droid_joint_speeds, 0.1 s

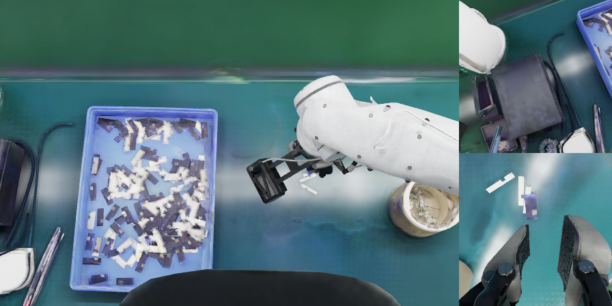R joints 13 -60 -30 -92 -32 -48 49, 416 -142 61, 1 0 -100, 89 46 1, 24. L joints 105 -52 -145 -120 11 -31 -77, 354 449 293, 76 -31 -57, -37 -93 2, 120. Camera 181 0 984, 26 0 -97, 0 -100 0

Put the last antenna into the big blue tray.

[-0.37, 0.14, 0.10, 0.13, -0.79, -0.13, -0.47, 0.80, 0.00, 0.00, 0.00, 0.00, 0.00, 0.00, 0.00, 0.00]
